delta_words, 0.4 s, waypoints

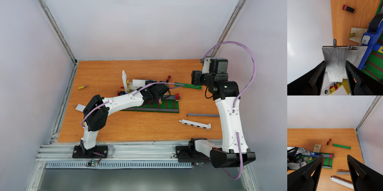R 284 597 488, -3 62 78, 100 1 4, 57. L 39 753 539, -6 50 86, -5 86 -50, 45. Camera 944, 0 85 52, 100 0 0

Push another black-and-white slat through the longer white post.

R right 0 tipaway 0 close 1 L left 7 up 2 away 3 ccw 1 tipleft 1 close 11
